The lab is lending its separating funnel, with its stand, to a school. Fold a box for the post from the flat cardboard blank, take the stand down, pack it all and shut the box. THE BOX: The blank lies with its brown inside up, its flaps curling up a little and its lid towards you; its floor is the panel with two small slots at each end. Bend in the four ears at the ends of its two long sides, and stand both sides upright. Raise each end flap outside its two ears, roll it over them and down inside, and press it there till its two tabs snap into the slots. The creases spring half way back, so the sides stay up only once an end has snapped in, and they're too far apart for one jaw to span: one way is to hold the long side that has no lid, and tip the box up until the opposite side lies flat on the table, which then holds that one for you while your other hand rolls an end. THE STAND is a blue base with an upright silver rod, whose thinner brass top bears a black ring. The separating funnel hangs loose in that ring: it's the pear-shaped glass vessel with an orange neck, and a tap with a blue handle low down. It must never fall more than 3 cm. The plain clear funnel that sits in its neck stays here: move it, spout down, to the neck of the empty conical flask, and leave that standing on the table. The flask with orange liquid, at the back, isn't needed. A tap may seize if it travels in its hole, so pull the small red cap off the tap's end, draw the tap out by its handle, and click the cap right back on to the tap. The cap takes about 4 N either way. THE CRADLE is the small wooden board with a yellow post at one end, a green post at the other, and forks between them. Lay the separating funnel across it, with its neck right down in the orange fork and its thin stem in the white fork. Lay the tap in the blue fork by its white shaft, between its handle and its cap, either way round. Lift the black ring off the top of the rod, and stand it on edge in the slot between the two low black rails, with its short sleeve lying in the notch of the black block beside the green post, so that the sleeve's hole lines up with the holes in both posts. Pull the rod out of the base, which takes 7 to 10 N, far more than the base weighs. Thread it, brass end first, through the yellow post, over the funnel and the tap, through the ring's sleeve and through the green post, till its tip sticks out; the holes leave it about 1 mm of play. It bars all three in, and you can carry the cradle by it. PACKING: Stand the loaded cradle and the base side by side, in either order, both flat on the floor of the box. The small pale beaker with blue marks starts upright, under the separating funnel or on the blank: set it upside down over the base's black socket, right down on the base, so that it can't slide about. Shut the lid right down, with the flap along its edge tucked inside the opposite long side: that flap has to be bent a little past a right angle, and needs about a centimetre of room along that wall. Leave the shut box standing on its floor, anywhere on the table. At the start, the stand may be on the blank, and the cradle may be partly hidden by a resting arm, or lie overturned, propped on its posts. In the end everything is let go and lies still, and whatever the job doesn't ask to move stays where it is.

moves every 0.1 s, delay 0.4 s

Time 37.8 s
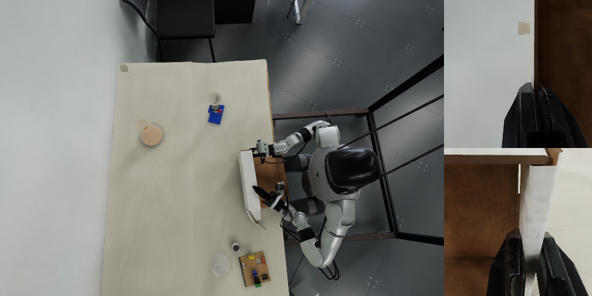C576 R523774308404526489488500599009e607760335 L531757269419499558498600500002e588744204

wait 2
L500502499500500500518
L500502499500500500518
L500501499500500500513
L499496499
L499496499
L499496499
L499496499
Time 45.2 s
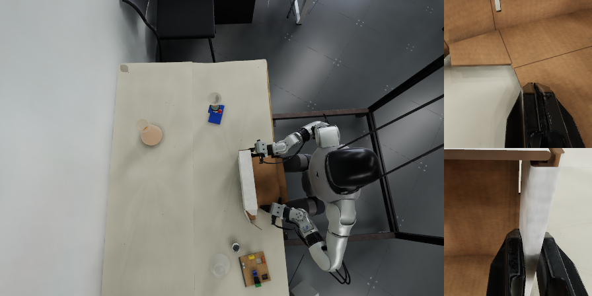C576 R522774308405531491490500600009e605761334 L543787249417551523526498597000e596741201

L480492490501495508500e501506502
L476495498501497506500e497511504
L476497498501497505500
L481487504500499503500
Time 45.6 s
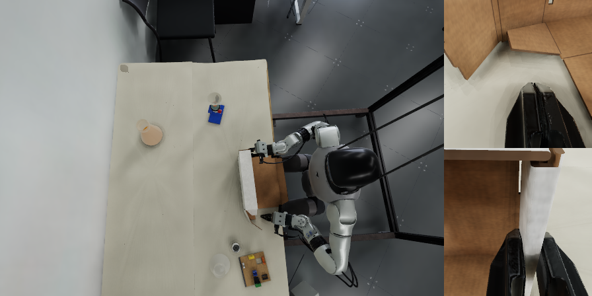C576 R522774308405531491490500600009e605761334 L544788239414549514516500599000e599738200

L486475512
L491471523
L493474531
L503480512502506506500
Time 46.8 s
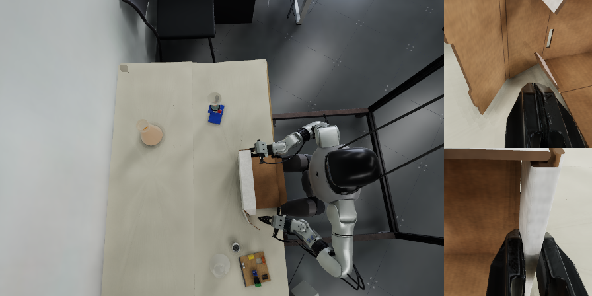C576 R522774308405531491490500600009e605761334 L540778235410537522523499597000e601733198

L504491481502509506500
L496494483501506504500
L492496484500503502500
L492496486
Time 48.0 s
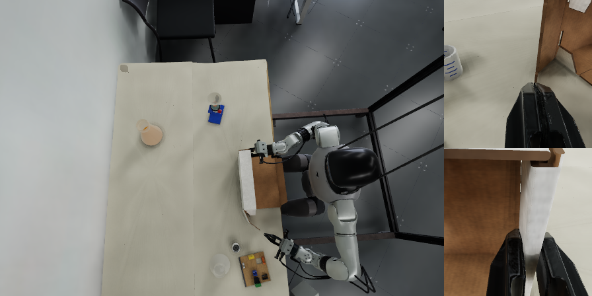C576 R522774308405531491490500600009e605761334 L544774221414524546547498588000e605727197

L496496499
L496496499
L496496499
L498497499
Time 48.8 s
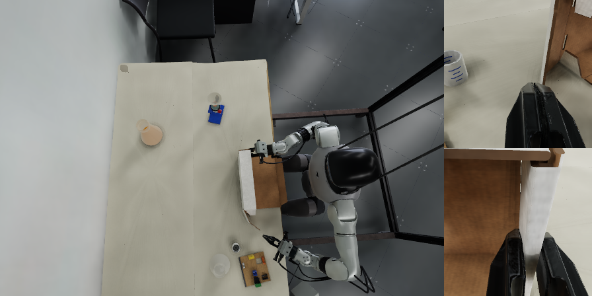C576 R522774308405531491490500600009e605761334 L543773219415522547548499588000e604727197

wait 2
L487499506500506499500
L473499512501512498500
L473501512501511497500
L478505515501508496500
L479504518500507497500
L476502524500507499500
L476502525500507499500
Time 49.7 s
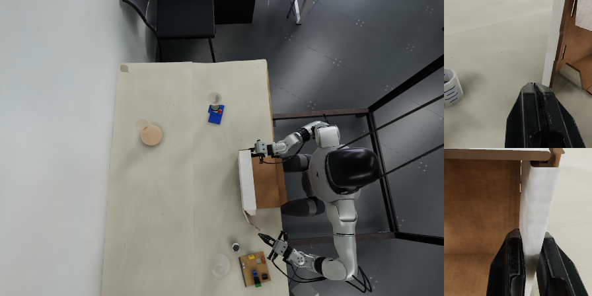C576 R522774308405531491490500600009e605761334 L537772222419522554555499583000e602728197

L493502524499504499520
L508501522499501500520
L516499526500500500540
L515498532501502501530
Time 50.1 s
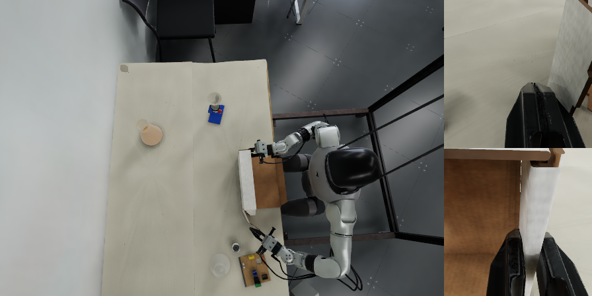C576 R522774308405531491490500600009e605761334 L528772228424523561562497579000e597732198

L516498527501503501518
L520498523501505501500
L517498522501505501500
L512497525501505501500
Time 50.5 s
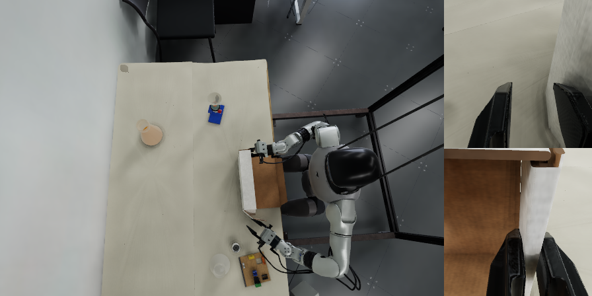C576 R522774308405531491491500600009e605761334 L529773234423525559560498580037e597732198

L508498529502505500500
L506498530502505500500
R500500498 L501498526502506500506
R500499497 L497497520502505501506
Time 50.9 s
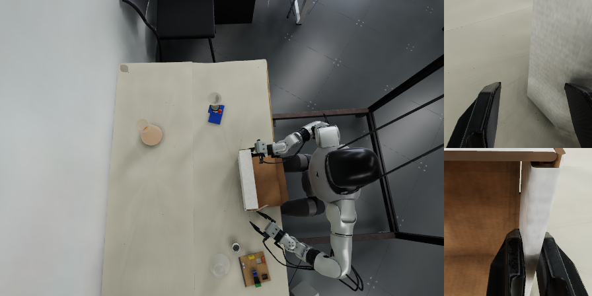C576 R522774308405531491491499600009e605761334 L533773239424525560562499579047e598731198

R500499498 L491497511501503501500
R500499498 L489498508501503501500
R500499498 L490498506501495501500
L491497503501486501500
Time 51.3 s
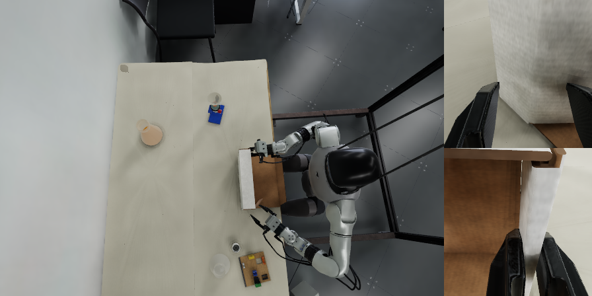C576 R522774309405531492491499600009e605761334 L534774246426525563564498577050e597733198

L493496502500480501500
L494496503500480501500
L495496503500480501488e503517505
L495496503500480502488e502519507
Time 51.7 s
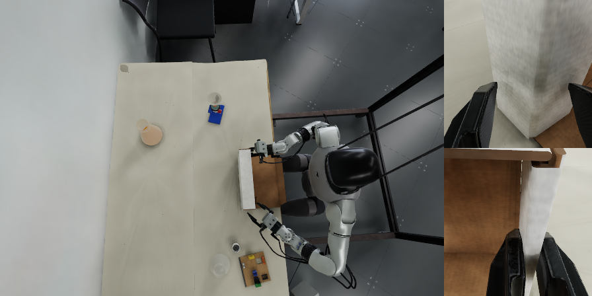C576 R522774309405531492491499600009e605761334 L531774248425525561563498578053e595735199

L494494501499480502493
L494494500499480502500
L495493500500480502485
L495493500499480503485
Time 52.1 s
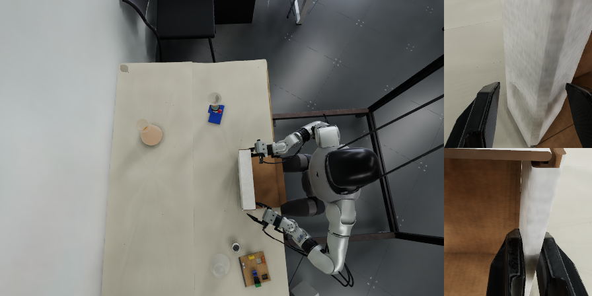C576 R522774308405531492491499600009e605761334 L529774248412526540541497591046e595739200

L495493498499482503491
L497493497499484503500
L497493497499486503500
L497492497499486503500
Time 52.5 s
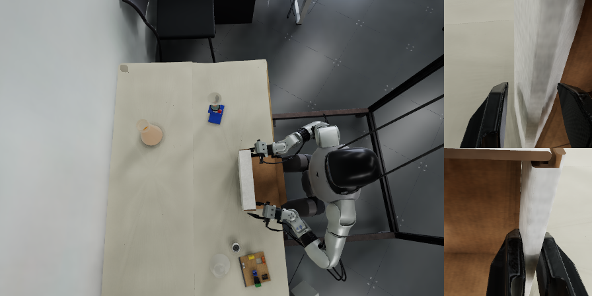C576 R522774308405531491490500600009e605761334 L528775247405527517517498599032e594745204

L497492498499491503472
L497493499500496503472e501507505
R499500502 L498493499500498503486e503504502
L498493501500500503492
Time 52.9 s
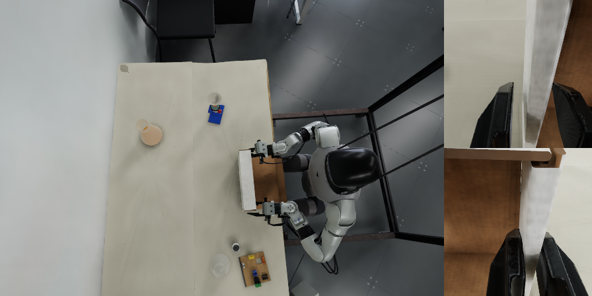C576 R522774308405531491490500600009e605761334 L527775246404527497497500600028e592751208

L499493502500500503492
L499494502500500503492
L499494502
L500496502
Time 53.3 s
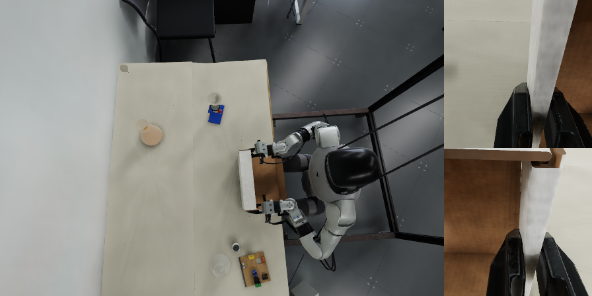C576 R522774308405531490490500599009e605761334 L526774245404527492492500600009e592753210

R500502501 L500497502
R501502501 L500498502
R501502501 L500499502
R501502501 L500499502
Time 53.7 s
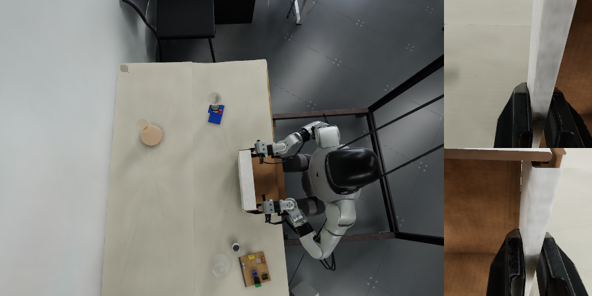C576 R522773308405530490490500599009e605761334 L526773245404525491491501600009e592753210

R501502501
R501502501
R501502500
R501502500
hold
R500501500500500500515
R500501500500500500515
R499499500499500501512
R498493498498499503500 L500502499
R498494498 L500502499
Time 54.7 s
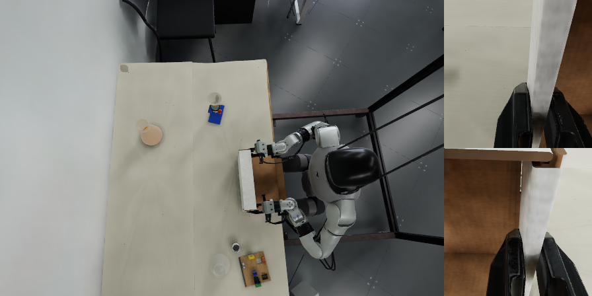C576 R522774308405531491490500600010e605761334 L526773245403524491491501600009e592753210

R499496499 L500502499
R499497499 L500502499
R513492501501499502512 L500502499
R528488502503498502512
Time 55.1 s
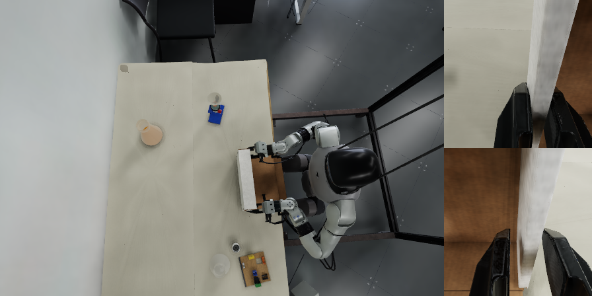C576 R522775308406532491490500600022e605761334 L526772246403523491491500600009e592753210

R533485502504498504507
R522485498506496506500
R511487497509494508500
R505490497513491510500
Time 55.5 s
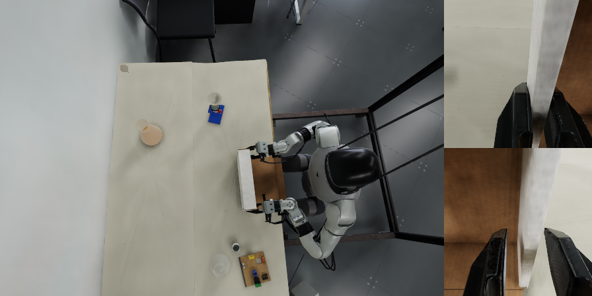C576 R525774309406532490489499599030e607760335 L526773246403524491491500600009e592753210

R503492497514490511500
R502494498516490511500
R502495498516490511500
R502495498517490511500
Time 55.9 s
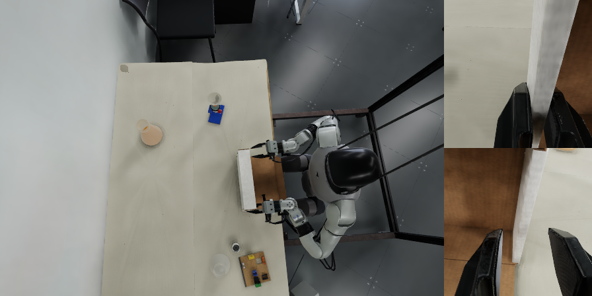C576 R532769309404526488485489598034e614755339 L526773246403524491491500600009e592753210

R502496499517490511500
R502495499517490511500
R502496499517490510500
R502495499517490511500
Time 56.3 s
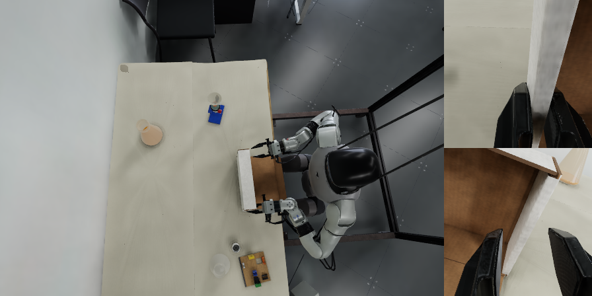C576 R532766308403515479476469592034e614751343 L526773246403524491491500600009e592753210

R501495500518490511500
R501495500518490511500
R501496500518490511500
R501496500517491511500
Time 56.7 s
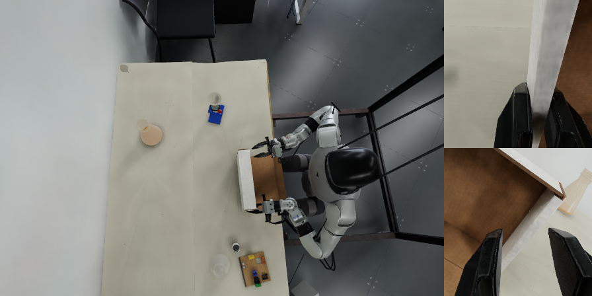C576 R533764307405507469470448580034e612748347 L526773246403524491491501600009e592753210

R501495501517491511500
R501494502517491512500
R500494502518490512500
R500494502518491512500
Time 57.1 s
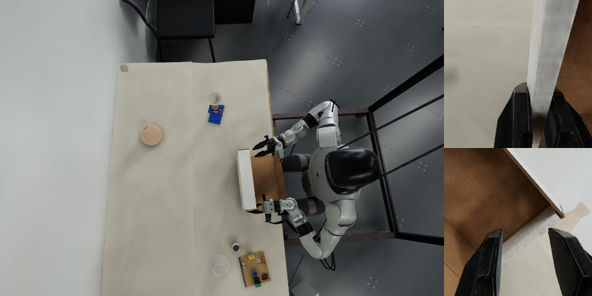C576 R534762306409502458469429563034e610744351 L526773246403524491491501600009e592753210

R499494502517491512500
R499493502517491513500
R499494502517491513500
R499493502518491512500
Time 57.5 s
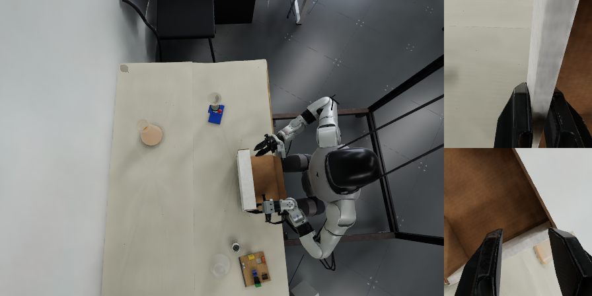C576 R534760306415500447473414544034e608740353 L526773246403524491491500600009e592753210

R498493502517491512500
R498493502517491513500
R498493503517491513500
R498495503512495509500
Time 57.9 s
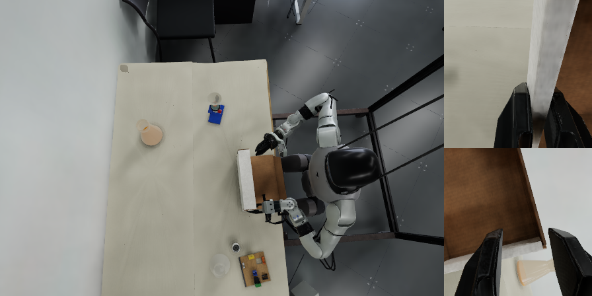C576 R535758305422500438480405525034e605737355 L526773246403524491491500600009e592753210

R497497504506498505500
R496498504
R496499505
R496499505
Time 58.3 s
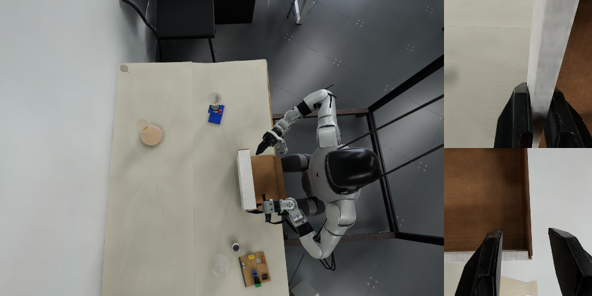C576 R536756304431504428493400502034e602732357 L526773246403524491491500600009e592753210

R496499505
R497498503
R498499502
hold
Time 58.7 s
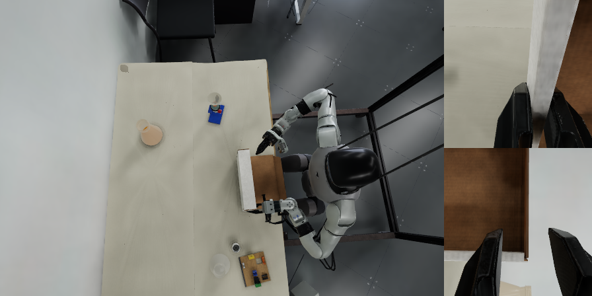C576 R536756305432504426495400499034e601731357 L526773246403524491491500600009e592753210

hold
hold
hold
R492500492
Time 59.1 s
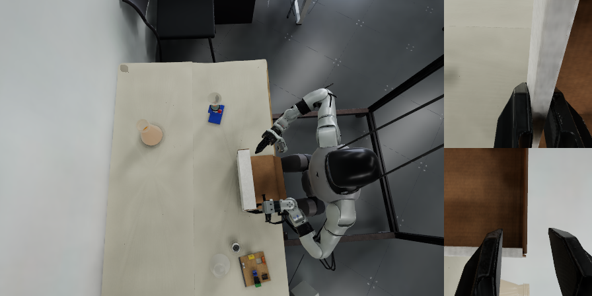C576 R535755305432504427496400498034e601731358 L526773246403524491491500600009e592753210

R485500485
R482503481
R485507484
R488507487
R494506492
R495505493
R495503493
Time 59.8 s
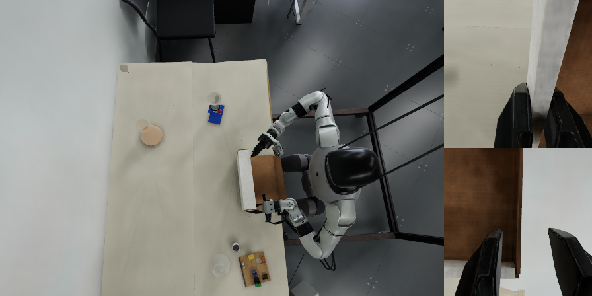C576 R530754300432502427499400499034e597736356 L526773246403524491491500600009e592753210

R494502492500500500500
R495503493
R495503493
R495502493
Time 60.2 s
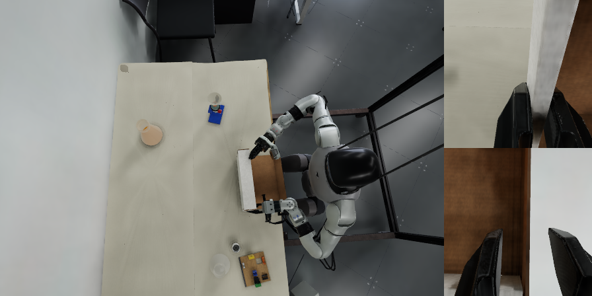C576 R527755297432503427497400498034e594739355 L526773246403524491491500600009e592753210

R496502493
R498502495
R500502497
R501501498
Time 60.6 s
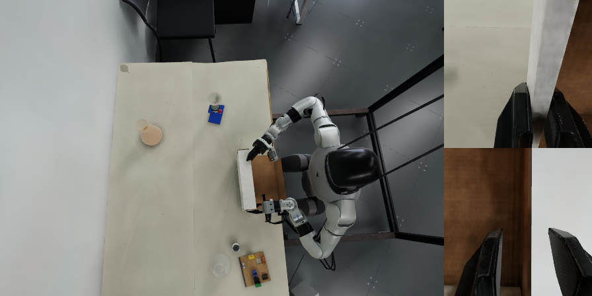C576 R524755295431503427497400499034e592741354 L526773246403524491491500600009e592753210

R501501498
R501500498500500500466
R501500498500499500466
R501500498500499500479
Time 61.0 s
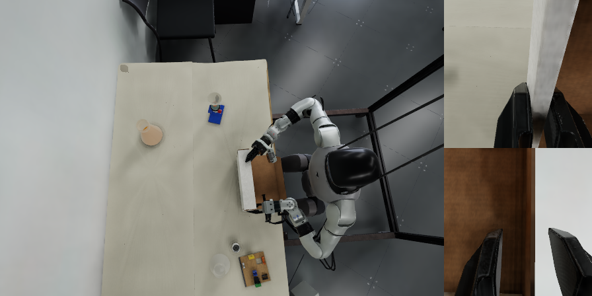C576 R523756294431503427497400498034e591742353 L526773246403524491491500600009e592753210

R501502499
R501503499
R501503499
R501503500
